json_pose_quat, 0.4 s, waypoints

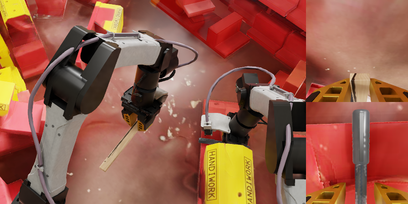R 411 -53 38, -9 23 -97, 97 25 -3, 29. L 315 182 138, -31 7 -95, -18 -98 -2, 18. Camera -125 -50 945, 53 22 -82, 39 -92 0
{"right": {"position": [0.411, -0.053, 0.038], "rotation": [0.105, -0.609, -0.784, -0.064], "gripper": 0.029}, "left": {"position": [0.315, 0.182, 0.138], "rotation": [0.023, -0.983, 0.087, 0.161], "gripper": 0.018}}

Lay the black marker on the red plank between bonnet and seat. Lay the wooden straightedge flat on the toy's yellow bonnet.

{"right": {"position": [0.426, -0.058, 0.139], "rotation": [0.097, -0.608, -0.785, -0.066], "gripper": 0.030}, "left": {"position": [0.319, 0.090, 0.184], "rotation": [-0.017, -0.978, -0.147, 0.150], "gripper": 0.003}}
